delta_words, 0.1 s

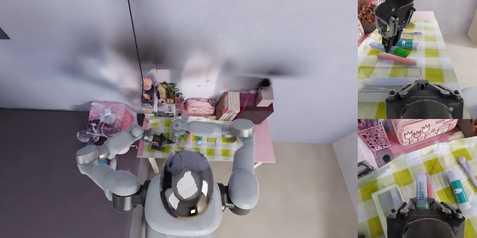R 49 1284 590, 16 93 34, 90 0 -43, 24. L -35 1320 510, 82 57 -1, -1 0 -100, 1. Camera 1361, 0 88 47, 100 0 0

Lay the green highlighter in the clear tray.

R left 12 ccw 3 tipleft 1 close 24 L left 1 down 2 near 1 tipaway 0 close 1
